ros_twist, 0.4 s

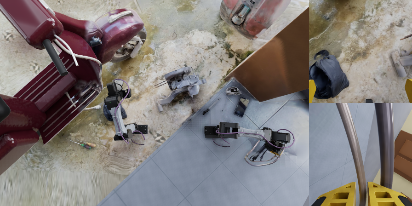R -145 -681 227, -69 -47 -55, -23 -58 78, 8. L 276 383 311, 47 1 -88, 0 -100 -1, 93. Camera 0 6 1558, 15 11 -98, 1 -99 -11

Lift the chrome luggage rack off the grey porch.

right_twist: {linear: {x: 0.016, y: -0.001, z: 0.008}, angular: {x: 0.00, y: 0.03, z: 0.08}}
right_gripper: {position: 0.000}
left_twist: {linear: {x: 0.000, y: 0.000, z: 0.000}, angular: {x: 0.00, y: 0.00, z: 0.00}}
left_gripper: {position: 0.093}
